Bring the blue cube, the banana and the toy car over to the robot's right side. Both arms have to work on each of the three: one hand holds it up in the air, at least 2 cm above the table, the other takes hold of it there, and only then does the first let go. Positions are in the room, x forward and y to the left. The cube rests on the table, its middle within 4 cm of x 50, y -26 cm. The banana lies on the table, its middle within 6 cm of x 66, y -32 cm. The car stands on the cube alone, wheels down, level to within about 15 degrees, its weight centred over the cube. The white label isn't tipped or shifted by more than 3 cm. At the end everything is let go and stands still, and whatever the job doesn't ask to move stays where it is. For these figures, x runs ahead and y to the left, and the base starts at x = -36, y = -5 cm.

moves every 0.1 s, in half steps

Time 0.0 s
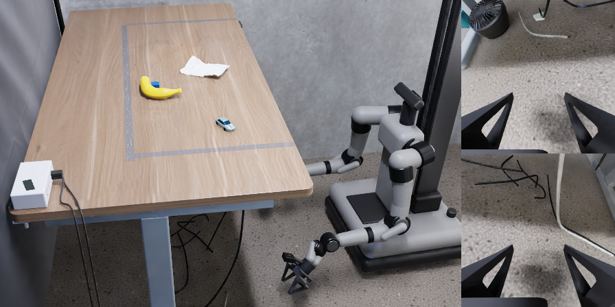C534 R525912771424565497480480596089e642859784 L555913632432567470481522595089e666858668

R500486500e500486500 L500486500e500486500 B500500502
R502474502e502474500 L494464499e498472500
R502460502e502462500 L496454499e498460498
R498452500e500458500 L494448499e498456500
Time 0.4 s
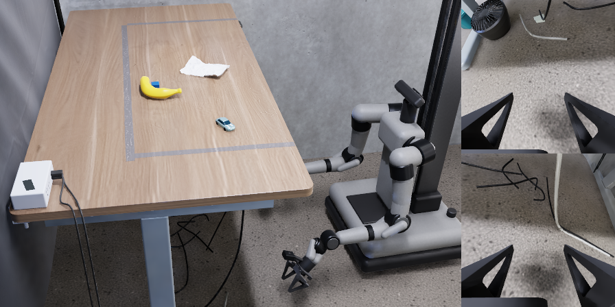C534 R525909771424565497480480596089e643856784 L555910632432567470481523595089e666856668

R502454500e500452498 L494448501e498450502
R502454502e500454498 L494448499e498452500
R502454502e500454500 L496448499e498454500
R500454500e500456500 L494448499e500454500
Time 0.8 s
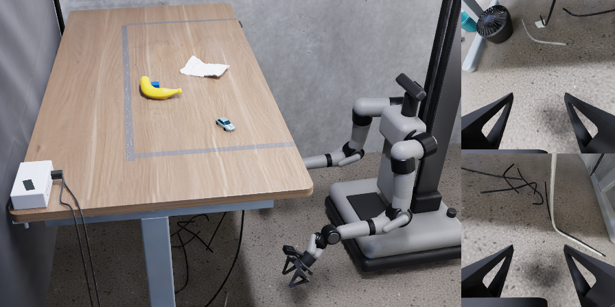C534 R525903771424566498480480596089e643849784 L555903632432567470481523595089e666848668

R500454502e500456500 L494448499e498454498
R502456502e500456500 L495446497e498454498
R502454500e502454500 L494446499e498454500
R500454502e500454500 L494446499e498454500
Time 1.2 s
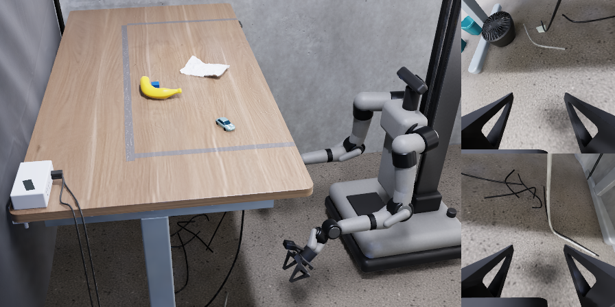C534 R525896771424566498480480596089e643842784 L555896632432567470481523595089e666841668

R500454502e500456500 L494446499e498454500
R502456502e500456500 L494446499e498454498
R500454502e502456500 L494448499e498454498
R500454502e500456500 L494448499e498454500
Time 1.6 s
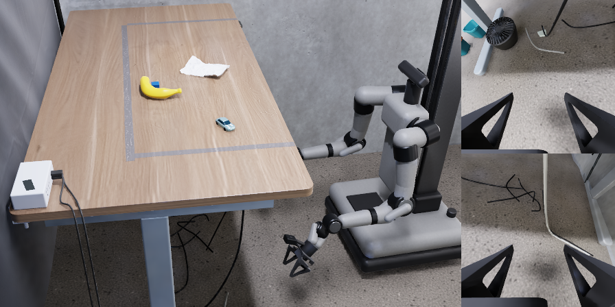C534 R526888771425566498480480596089e643834784 L555889632432567470481523595089e666834668

R500454500e500454500 L494446499e498454500
R500454500e502454500 L494446499e498454500
R500452502e500454500 L494446499e498454500
R500452500e502456500 L494446499e498454500
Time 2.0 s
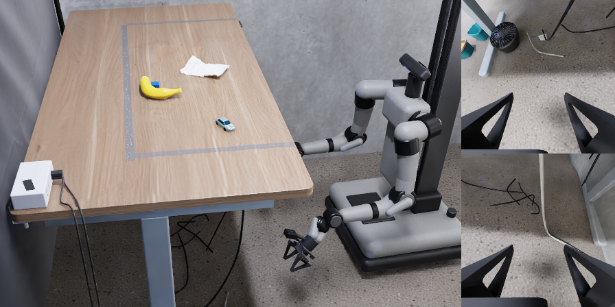C534 R526882771425566498480480596089e643828784 L555882632432567470481523595089e666827668

R500452500e502456500 L495446497e498454498
R500454502e500456500 L495448497e498454498
R500454502e500454500 L494448499e498454500
R500452502e500454500 L494446501e498454500
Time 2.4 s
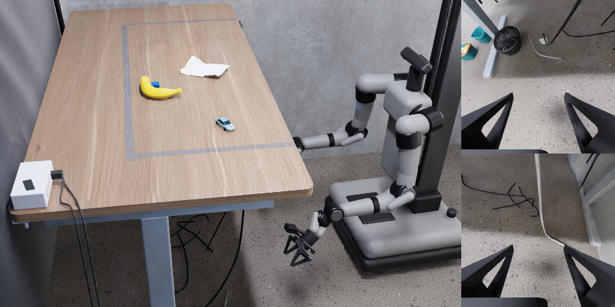C534 R526874771425566498480480596089e643820784 L555875632432567470481523595089e666820668

R500452500e500454500 L494446499e500454500
R500452500e500456498 L494446499e498454498
R500452500e500456498 L495446497e498454498
R500454502e500456500 L494446499e498454498
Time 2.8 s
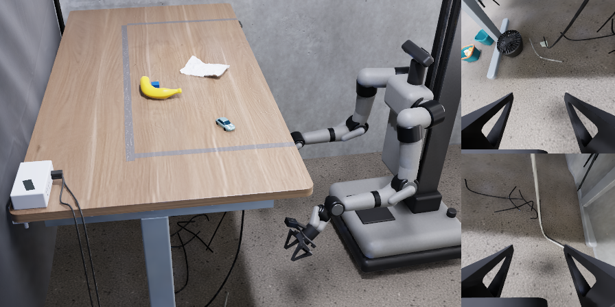C534 R526867771425566498480480596089e643813784 L555868632432567470481523595089e666813668

R500454500e500454500 L494446499e498454500
R500454500e502454500 L494448499e498454500
R500452502e502454500 L494448499e498454500
R500452502e502456500 L494446499e498454498
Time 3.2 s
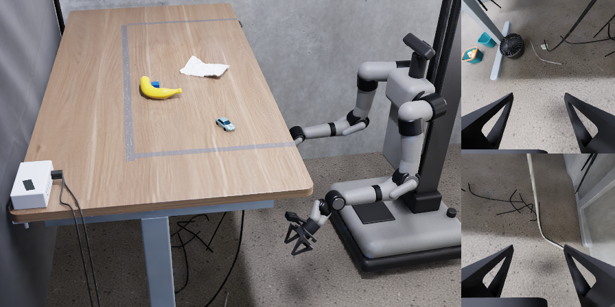C534 R526860771425566498480480596089e643806784 L555861632432567470481523595089e666806668

R500452500e502456500 L494446499e498454498
R500454500e500456500 L494446499e498454500
R500454502e500454500 L494446499e498454500
R500452502e502454500 L494448499e498454500
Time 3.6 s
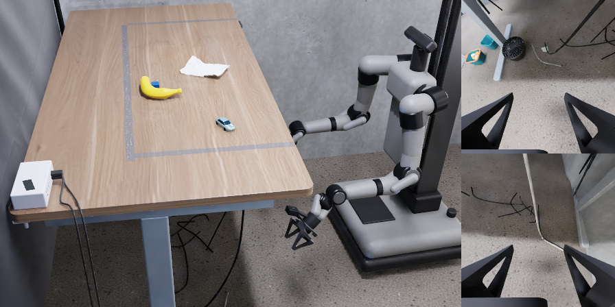C534 R526854771425566498480480596089e643800784 L555854632432567470481523595089e666799668

R500452502e502454500 L494448499e498454500
R500452502e502456500 L494446499e498454500
R500452500e500456500 L495446497e498454498
R500454500e502456500 L495446497e498454498
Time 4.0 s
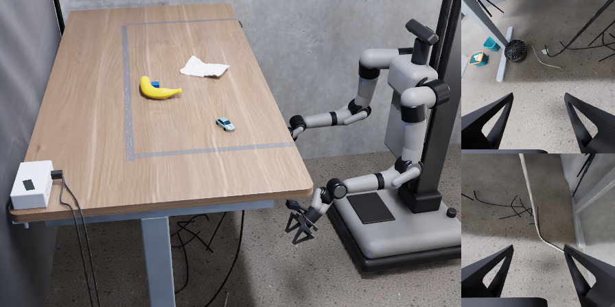C534 R526846771425566498480480596089e643792784 L555847632432567470481523595089e666792668

R500454502e500454500 L494448499e498454500
R500452502e500454500 L494448499e498454500
R500452502e502454500 L494446499e498454500
R500452500e500456498 L495446497e498454498
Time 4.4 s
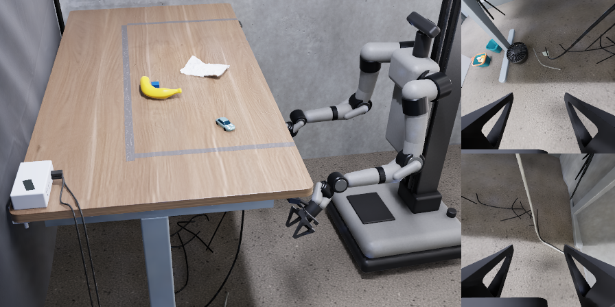C534 R526839771425566498480480596089e643785784 L555840632432567470481523595089e666785668

R500452500e500456498 L494446499e498454498
R500454500e502456500 L494446499e498454500
R500454500e500454500 L494446499e498454500
R500454502e502456500 L494448499e498454500
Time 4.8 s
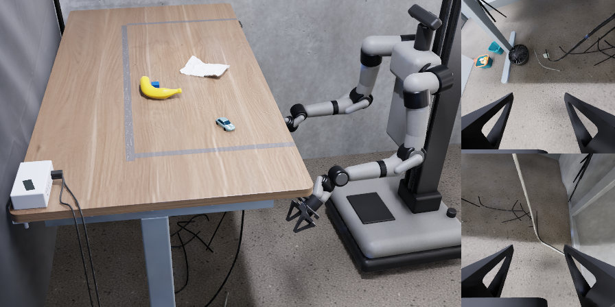C534 R526832771425566498480480596089e643778784 L555833632432567470481523595089e666778668

R500452502e502456500 L494448499e498454498
R500454500e502456500 L494446499e498454498
R500454500e502454500 L494446499e498454500
R500452502e502454500 L494446499e498454500
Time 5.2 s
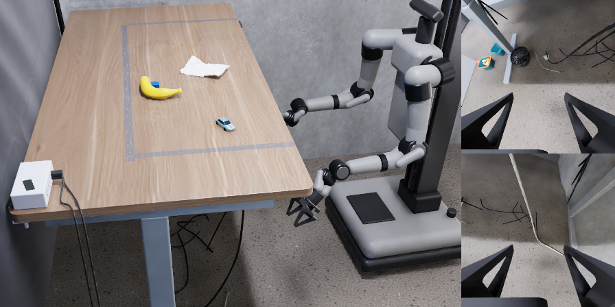C534 R526825771425566498480480596089e643771784 L555826632432567470481523595089e666771668

R500452502e502454500 L494446499e498454500
R500452502e502454500 L494446499e498454500
R500452500e502456500 L494448499e498454500
R500452500e502456500 L495448497e498454498
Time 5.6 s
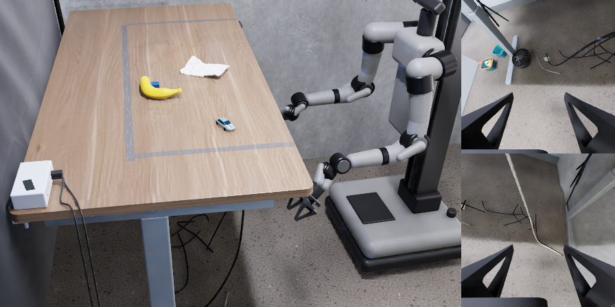C534 R526818771425566498480480596089e643764784 L555819632432567470481523595089e666764668

R502456502e502456500 L495446497e498454498
R500466502e502466500 L494458499e500466500
R500480500e500480500 L494472499e498480500
R500490500e500492500 L494484499e498490500
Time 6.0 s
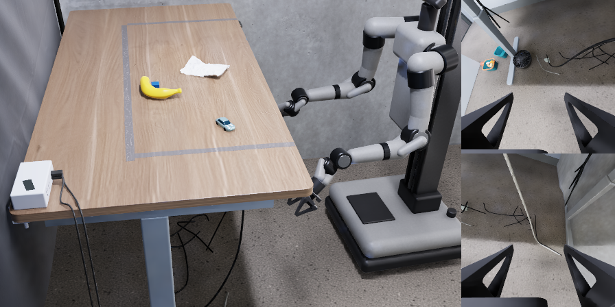C534 R526814771425566498480480596089e643760784 L555814632432567470481523595089e666759668

R500494500e500494498 L494488499e498494500
R500494500e500496498 L494488499e498494500
R500494500e500496498 L494490499e498494500
R500494500 L496490499
L498492500
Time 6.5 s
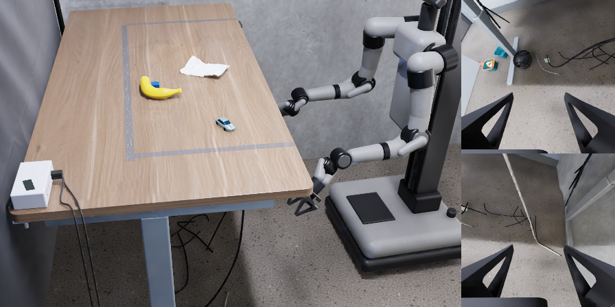C534 R525813771424565498480480596089e643760784 L555814632432567470481523595089e666759668

L498494500
hold
R509474496498496500500 L510474500504502501500
R518450493495490497500 L518450500506506501500
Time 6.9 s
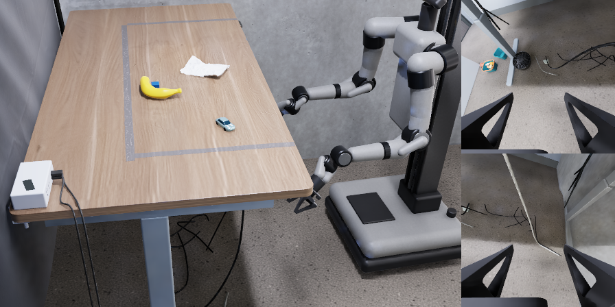C534 R526811770424565497480480596089e643760785 L555812633431567471481521596089e666759668

R529424490491484496500 L531422496510510502500
R539416492491480494500 L545418491510510500500
R545406491491478494500 L550406494512512500500
R547402489489478494500 L549402498515512499500
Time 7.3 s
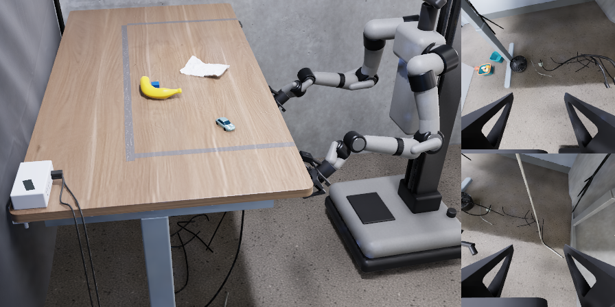C534 R533790767427566481465489593089e648759795 L562791632428567483488512599089e676759661

R546398487489478494500 L548398496512512500500
R546402487489478494500 L545400499512514500500
R541414488491480494500 L542414503512512500500
R535426489493482494500 L537426500510510500500
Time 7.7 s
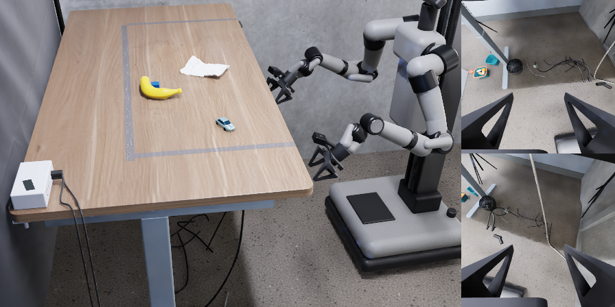C534 R541771765433567467453496588089e649755803 L570771631426567495496504600089e682756655

R529444490493486494500 L530446504508508500500
R520450492495488497500 L524454501506506499500
R511470494496494499500 L513478505504504499500
R505488497 L506492501
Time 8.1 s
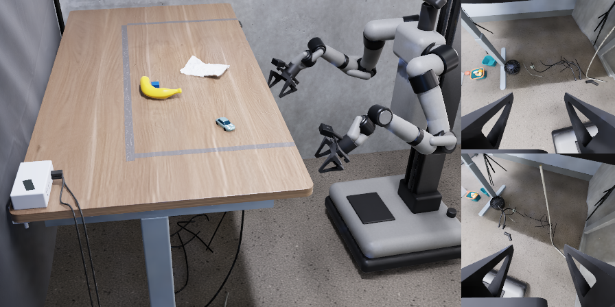C534 R544764764436566461447499585089e648753805 L574764631425567499499500600089e683754652

Re498492508
Re496490507
R499500506
R497498505
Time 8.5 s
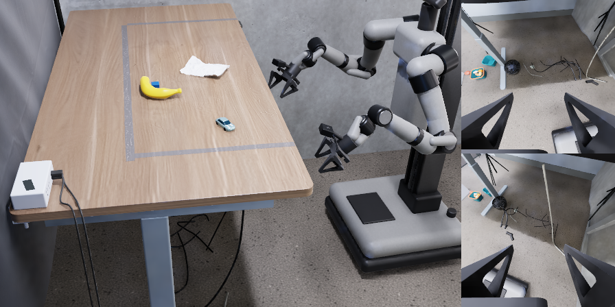C534 R545764763437567460447501585089e648753806 L574764631426567499499500600089e683754652

R497498504
hold
hold
R500484500e498482502 L500484500e500482500
R500470502e498468502 L500470500e498468500
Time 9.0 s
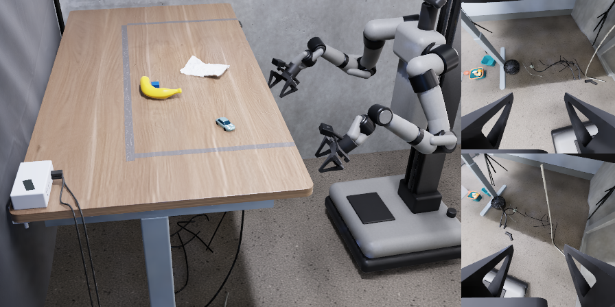C534 R545763764437567461447500585089e648752806 L574763632426567500499500600089e683753652

R500458500e498456502 L500460500e498458500
R500454498e498454502 L500456498e498454500
R500454498e498454500 L500454498e498454500
R500456498e498454500 L500454498e498454500
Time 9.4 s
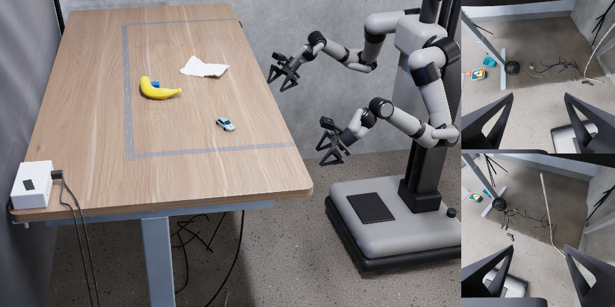C534 R545756764437567461447500585089e648745806 L574757632426567500500500600089e683747652

R500456498e498454500 L500454498e498454500
R500456498e498454500 L500454498e498454500
R500456498e498454500 L498454498e498454500
R500454498e498454500 L498454498e498454500
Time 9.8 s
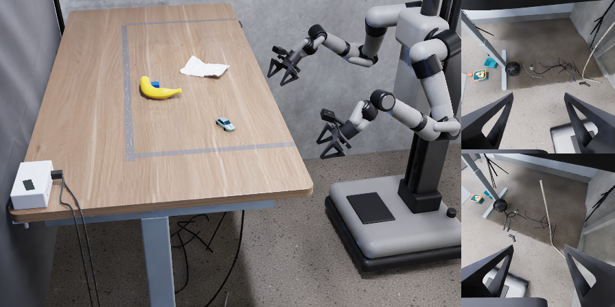C534 R545749764437567461447500585089e648738806 L574750632426567500500500600089e683740652

R500454498e498454500 L500454498e498454500
R502456498e500454500 L500454498e498454500
R502456498e500454500 L500454498e498454500
R500454498e498454500 L499454496e498454500
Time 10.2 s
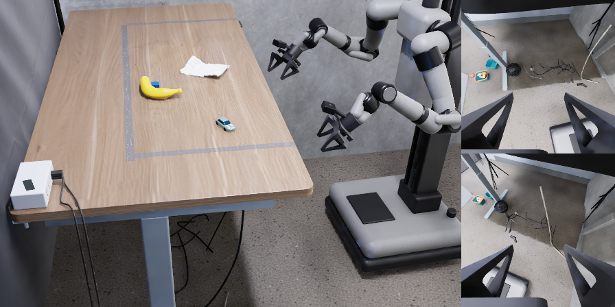C534 R545742764437567461447500585089e648731806 L574743632426567500500500600089e683733652

R500454498e498452500 L499454496e498454500
R502456498e500454500 L499454496e498454500
R500456498e498454500 L498454498e498454500
R500454498e498454500 L500454498e498454500
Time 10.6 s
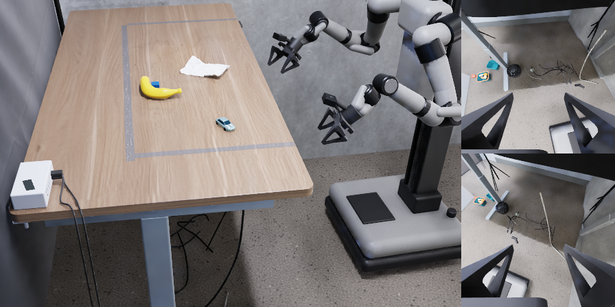C534 R545735764437567461447500585089e648724807 L574736632426567500500500600089e683726652

R500454498e498454500 L501454496e498454500
R502454498e498454500 L499454496e498454500
R502456498e500454500 L499454496e498454500
R500456498e498454500 L501454496e498454500
